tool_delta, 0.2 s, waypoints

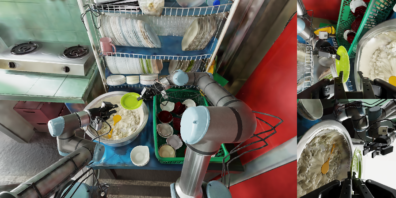R -38 669 592, -85 40 -34, -36 -92 -16, 3. L -175 646 492, 65 40 65, -29 92 -28, 35. Camera 964, 2 75 66, 100 -3 0

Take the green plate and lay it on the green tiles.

R499501502500499501497 L501501501501500499501
